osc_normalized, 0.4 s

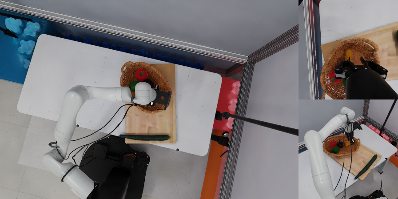R 651 -102 123, 19 -10 -98, -91 -39 -14, 55. Camera 505 -156 1343, 8 6 -99, 62 -79 0

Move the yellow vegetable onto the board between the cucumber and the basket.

[0.132, 0.077, -0.068, -0.004, -0.004, -0.007, -0.23]
